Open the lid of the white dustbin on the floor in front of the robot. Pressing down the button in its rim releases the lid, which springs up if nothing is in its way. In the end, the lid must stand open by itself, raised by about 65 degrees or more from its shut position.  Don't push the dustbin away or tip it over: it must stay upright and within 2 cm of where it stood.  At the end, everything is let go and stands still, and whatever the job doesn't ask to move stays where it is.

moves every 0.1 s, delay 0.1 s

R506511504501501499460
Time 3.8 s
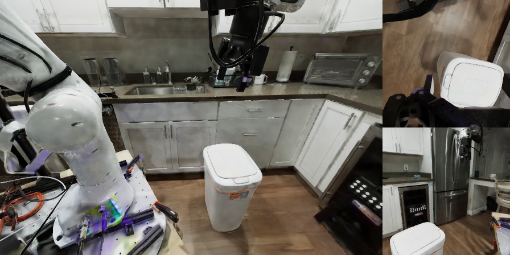C528 R526521352483598510463485592089e421447319

R512522509502501499460
R518533514503502498460
R521540518504502498460
R523543519504503498460
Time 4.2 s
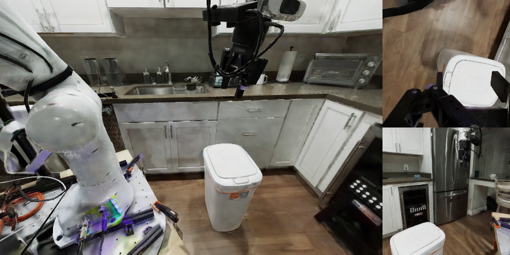C528 R529526354485598510463485592060e423447320

R518532515504502498460
R518531515504502498460
R519532516505502498467
R521536517506502497477
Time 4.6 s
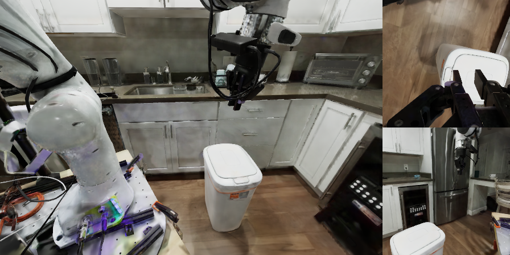C528 R535538359487598513466483592013e430446323

R517529513505501498488
R518531513504501498500
R520533515505502497500
R522537517505502497500
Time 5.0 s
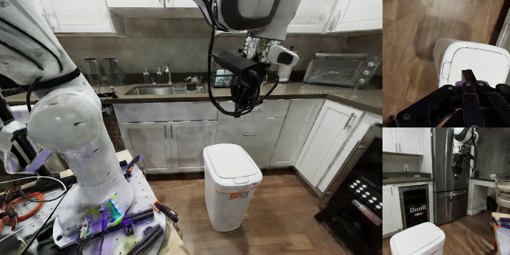C528 R540547362489598516467481593000e435446326

R517530513504501498500
R518532512504501498500
R520534514504501497500
R522538515505502497500
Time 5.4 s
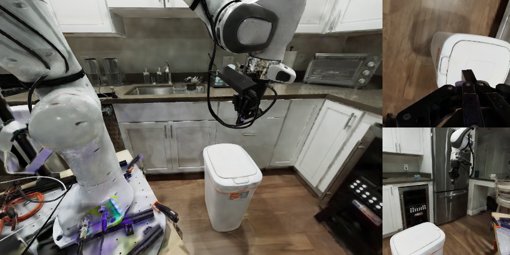C528 R544557366491598519469479593000e442447330

R517531512504501497500
R518533512504501497500
R520534512504501497500
R522538514504501497500
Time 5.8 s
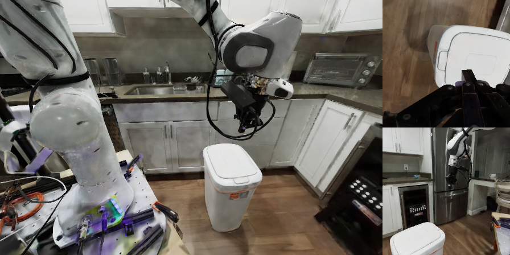C528 R549567370494597523470477592000e449448334

R518531511503501497500
R520533512503501497500
R522534514503501497500
R525537516504501496500
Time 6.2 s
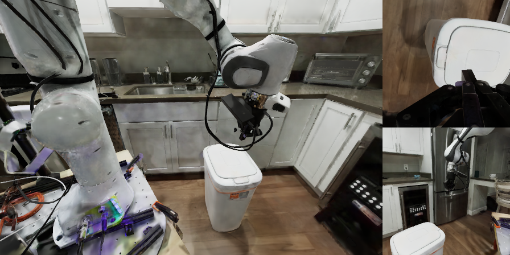C528 R553579374497597526472474592000e457451340

R522530513503501497500
R523534514503501497500
R524536514503501497500
R526540516504501496500
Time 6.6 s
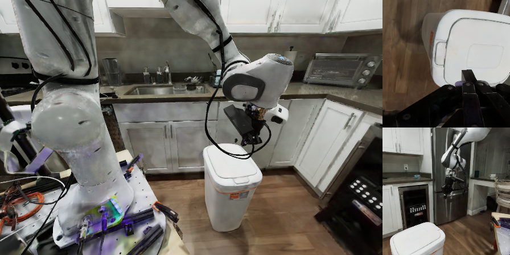C528 R557588377499596528473473592000e464455345

R522532512503501497500
R523535511503501497500
R524536511504502496500
R526540513505502496500
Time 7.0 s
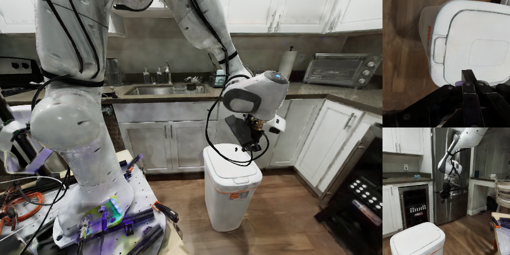C528 R561599380501595530473471592000e472460350

R522533510504501497500
R522535510503501497500
R524537511504502496500
R525541512505502495500
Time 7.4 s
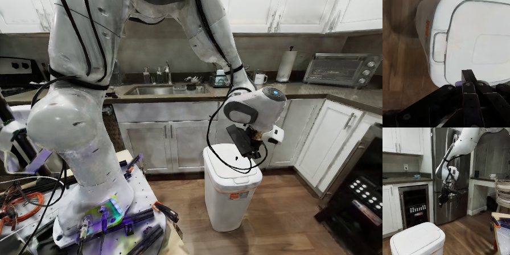C528 R565609383503594533475469592000e480467354

R521534510504502496500
R521537508504502496500
R521538509504502496500
R522542511505502495500
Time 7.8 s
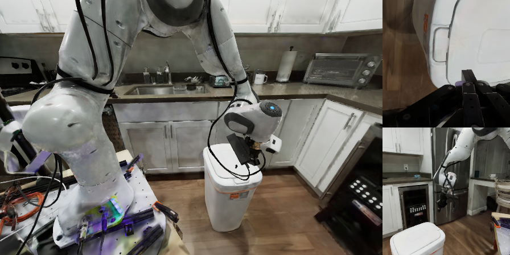C528 R568620386506593535476467591000e487475356

R520534509504501496500
R519537507504502496500
R519536507504502496500
R518536507504502496500
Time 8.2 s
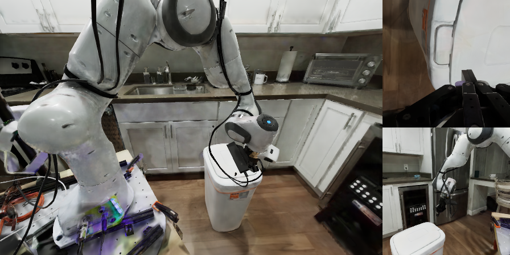C528 R571632388509592538476465591000e494483356

R517533506504502496500
R516525505503502496500
R514520504503502496500
R513516503502501496500
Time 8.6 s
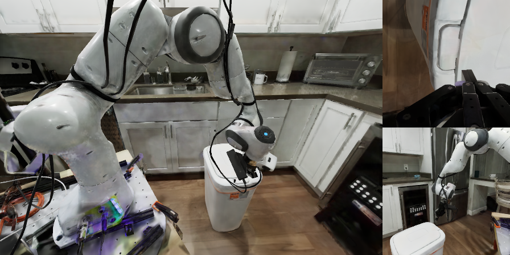C528 R572641389511591540477463590000e499491356

R512513503502501497500
R511511502502501497500
R510510502502501497500
R509509502502501497500
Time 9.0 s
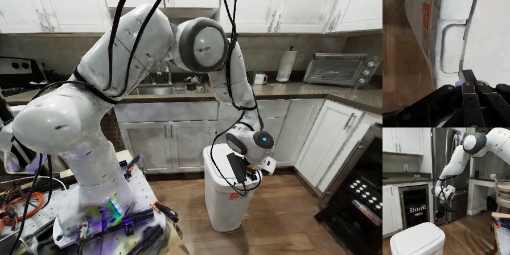C528 R573646389512591540477463590000e501495355

R509509501502501497500
R509509501502501497500
R509506501502501497500
R509503501502501497500
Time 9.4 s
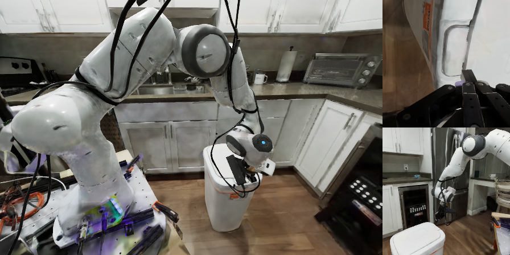C528 R574648389512590541477462590000e502497355

R508501501501501497500
R508499501
R507499501
R507499501
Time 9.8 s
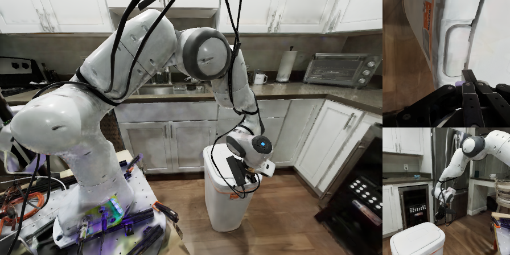C528 R574649390513590541477462590000e503498354

R506499500
R504500499
R502500499
hold
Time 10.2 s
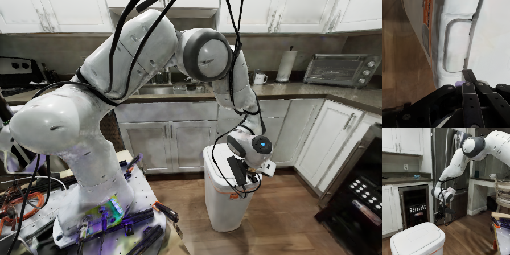C528 R576649390515590542477462590000e503499354

hold
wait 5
R497511499
R495519498
R495522498
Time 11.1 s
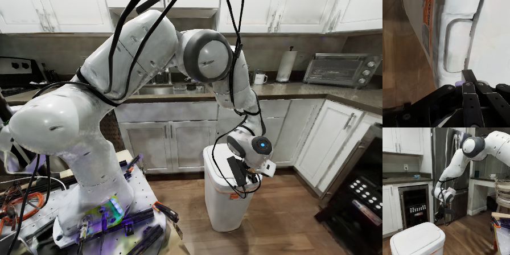C528 R575650389515590542477462590000e504500353

R496524498
R499521499
R501518499
R502515499
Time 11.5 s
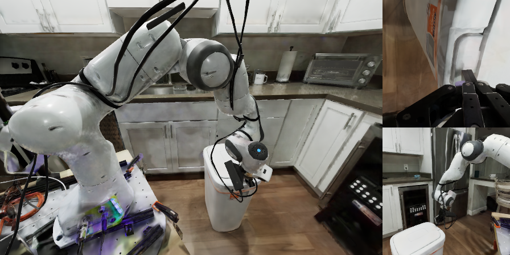C528 R573657389514590541477462590000e505504353

R503509500
R503508499
R503507499
R502510498
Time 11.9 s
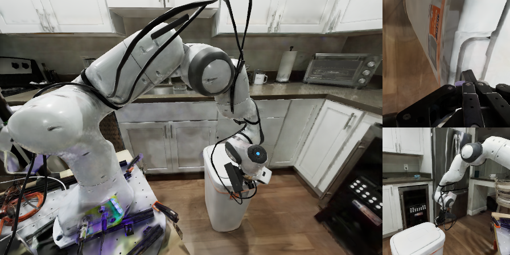C528 R573659389515590542477462590000e506506353

R501513497
R500514497
R500514497
R500514497
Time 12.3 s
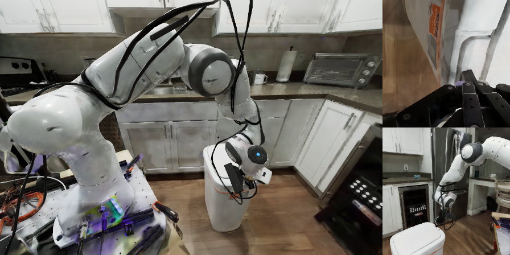C528 R574659389515589542477462590000e506507352

R500514497
R500513497
R500513497
R500513497
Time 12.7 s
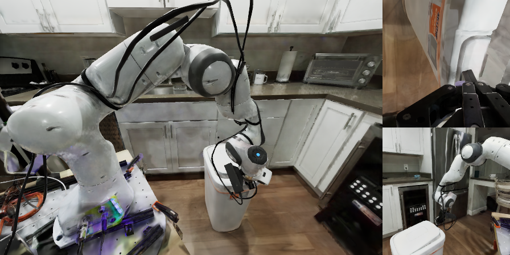C528 R574659389515589542477462589000e506507352

R500513497
R500513497
R500513497
R499513497
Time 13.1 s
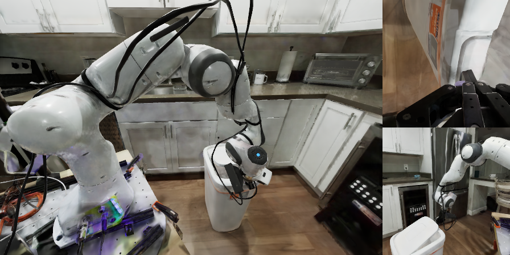C528 R574659389515589542477462589000e506507352

R499512497
R499512497
R499511498
R499511498
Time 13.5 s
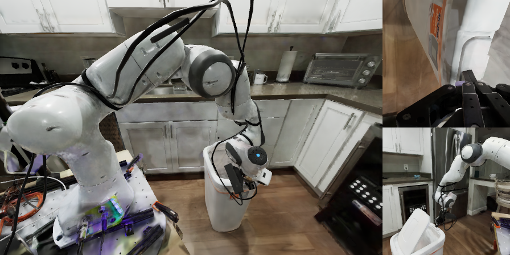C528 R574660389515589542477462590000e506507352

R499510498
R499508498
R500500500
hold
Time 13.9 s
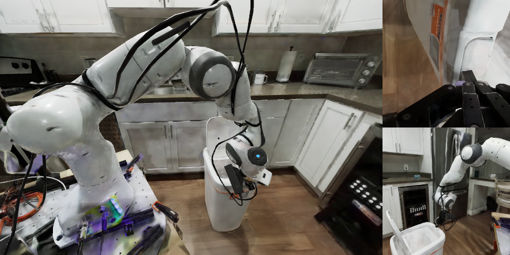C528 R574660388515589542477462590000e506508352

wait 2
R499487499
R499473498
R496452491500500500540
R493431483500500500540
R487418474500500501540
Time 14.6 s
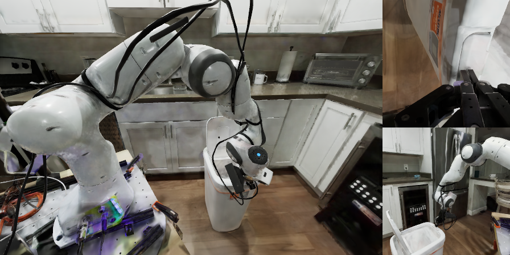C528 R575657388516589542477462590009e506505352

R484431477500500502540
R478430476501500503540
R474439478502499504540
R473443479502499505540
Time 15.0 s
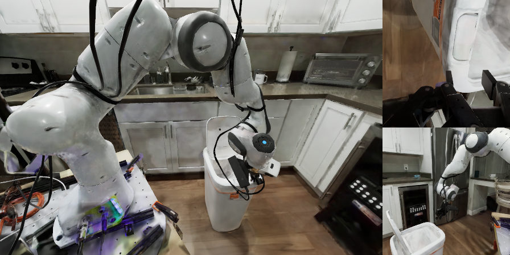C528 R576641382519589540476464590047e501491349

R476456485502499505536
R478467491502500504526
R480478496502500504517
R482484498502500504507
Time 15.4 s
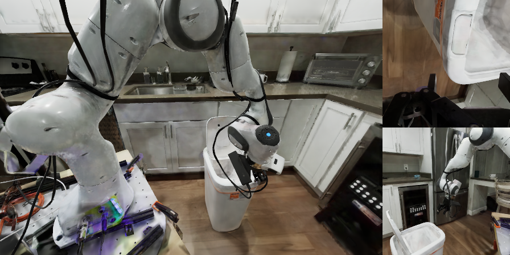C528 R574632378519590541476464590085e497483347

R485486499502500504500
R487486499502500504500
R490485499502500503500
R494487499
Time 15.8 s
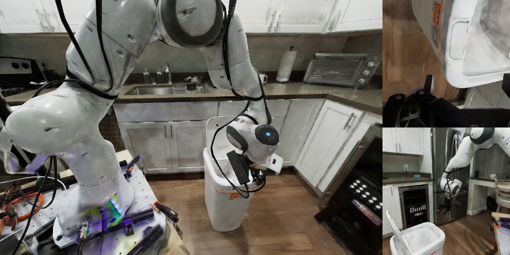C528 R571631378516590541477463590088e495481347

R496491499
R498496500
hold
R501504501
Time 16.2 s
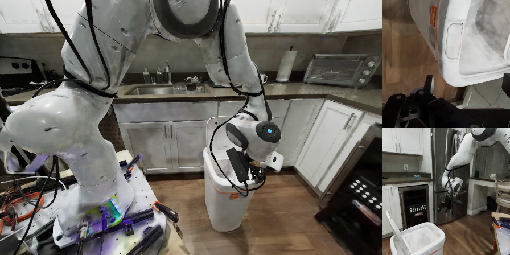C528 R569627377515589543478461589088e493478346

R502504501
R503504501
R503504501
R503504501
R503504500
R503504500
R504503500
R504503500
R504502500
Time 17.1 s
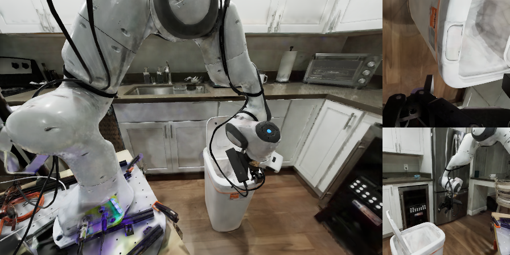C528 R569628377515589542477461589088e493478347

R502501500
hold
hold
hold
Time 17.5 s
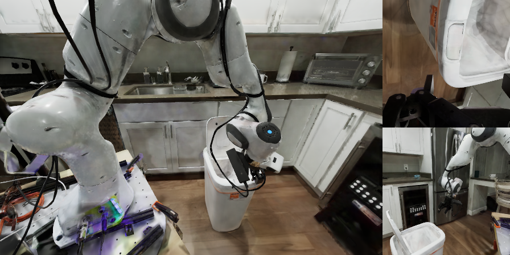C528 R570628377515589542477461589088e494479347

hold
hold
hold
hold
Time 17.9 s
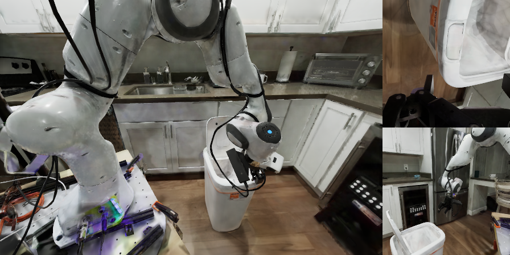C528 R570628377515589542477461589088e494479347

hold
hold
hold
hold
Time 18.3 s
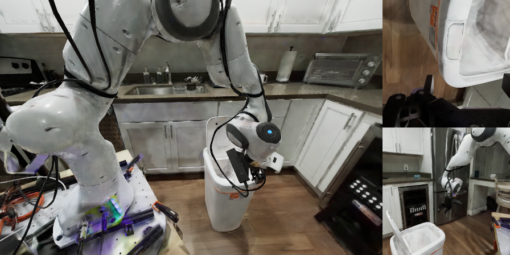C528 R570628377515589542477461589088e494479347

hold
hold
hold
hold
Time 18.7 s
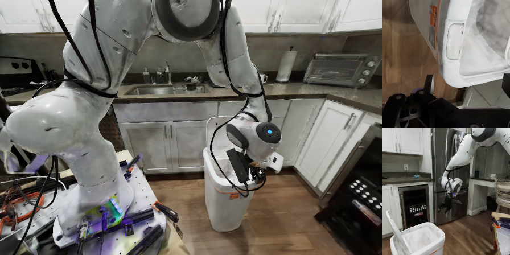C528 R570628377515589542477461589088e494479347

done
